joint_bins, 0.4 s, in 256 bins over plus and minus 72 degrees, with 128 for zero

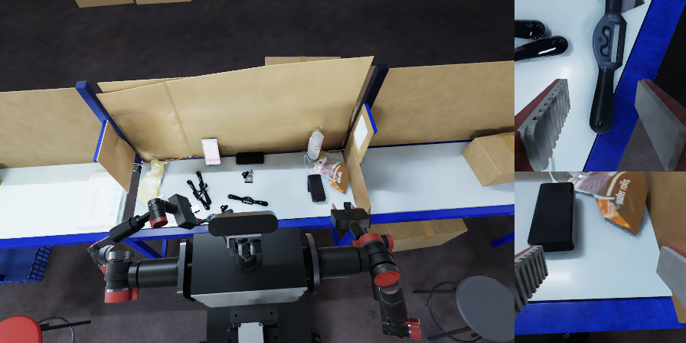R joints 65 -69 -70 -135 26 63 3, 311 -416 121, 77 -3 -64, -3 -100 1, 70. L joints -106 -54 146 -136 -33 86 -2, 324 242 81, 17 -35 -92, -93 -37 -2, 41. Camera -181 -31 1321, 50 -1 -86, -6 -100 -2

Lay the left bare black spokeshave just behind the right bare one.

128 128 128 128 128 128 128 255 127 120 129 137 125 132 136 148
